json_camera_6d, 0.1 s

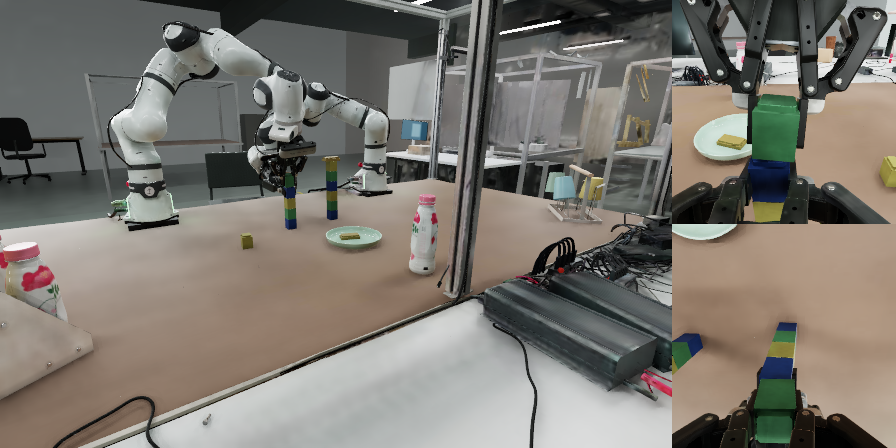R -168 -151 1213, -8 81 57, -85 25 -46, 32. L -167 -113 1234, 50 52 -69, -85 16 -50, 32. Camera 386, 0 -96 -29
{"right": {"position": [-0.168, -0.151, 1.213], "rotation": [0.520, 0.524, -0.674, -0.851, 0.247, -0.464], "gripper": 0.032}, "left": {"position": [-0.167, -0.113, 1.234], "rotation": [0.153, -0.841, -0.519, -0.851, 0.156, -0.502], "gripper": 0.032}}

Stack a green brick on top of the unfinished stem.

{"right": {"position": [-0.171, -0.151, 1.225], "rotation": [0.517, 0.542, -0.663, -0.851, 0.242, -0.466], "gripper": 0.000}, "left": {"position": [-0.166, -0.110, 1.235], "rotation": [0.152, -0.841, -0.519, -0.853, 0.154, -0.499], "gripper": 0.000}}
